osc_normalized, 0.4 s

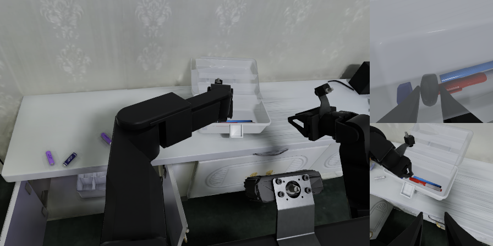R 507 -286 516, 77 28 -57, 34 -94 0, 29. L 662 -118 362, 25 -18 -95, -30 -95 10, 28. Base. Camera 81 193 1022, 64 -22 -73, -20 -97 12

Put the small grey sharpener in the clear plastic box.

[0.030, 0.022, -0.017, 0.048, 0.047, -0.051, 1.00, -0.050, 0.023, 0.045, 0.015, 0.024, 0.012, 0.44, 0.000, 0.000, -0.001]
